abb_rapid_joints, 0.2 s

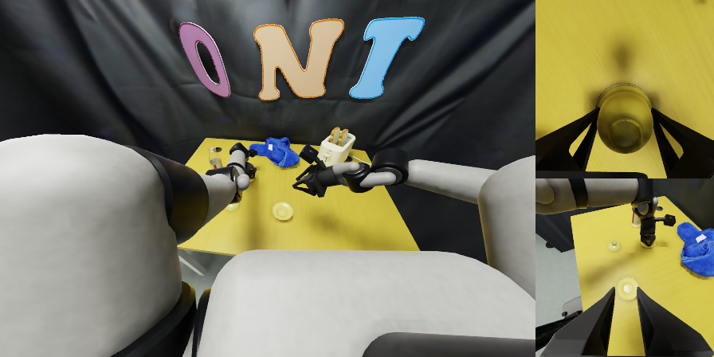R joints -33 76 -49 -147 52 31 -7, 404 -38 242, 36 68 -64, 89 -46 1, 32. L joints -36 -11 18 -42 -58 37 -53, 668 175 27, 30 -21 -93, -59 -80 -1, 77. Torso joints 633. Base. Camera 62 61 612, 70 0 -72, 1 -100 0
T_ROB_R: MoveAbsJ [-32.9,76.4,-48.6,-146.5,52.4,31.3,-6.9], vmax, fine, tool0;
T_ROB_R: g_MoveTo 32.3;
T_ROB_L: MoveAbsJ [-35.7,-11.3,17.5,-41.6,-58.5,37.2,-53.2], vmax, fine, tool0;
T_ROB_L: g_MoveTo 76.7;
Set_torso [633.5];
Set_base [0.0,0.0,0.0];

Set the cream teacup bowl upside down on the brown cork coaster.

T_ROB_R: g_MoveTo 33.5;
T_ROB_L: MoveAbsJ [-35.7,-11.4,17.8,-41.7,-58.8,37.1,-53.3], vmax, fine, tool0;
T_ROB_L: g_MoveTo 35.8;
